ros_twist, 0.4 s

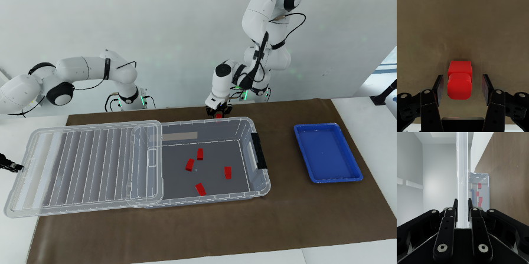R 550 -768 183, 34 94 -1, -1 0 -100, 18. L 257 111 40, 0 1 -100, -1 -100 -1, 54. Camera 978 -64 1036, -53 5 -84, 9 100 0

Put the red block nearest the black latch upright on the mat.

right_twist: {linear: {x: 0.000, y: 0.000, z: 0.000}, angular: {x: 0.00, y: 0.00, z: 0.00}}
right_gripper: {position: 0.001}
left_twist: {linear: {x: 0.000, y: -0.001, z: 0.177}, angular: {x: 0.00, y: -0.01, z: 0.02}}
left_gripper: {position: 0.054}
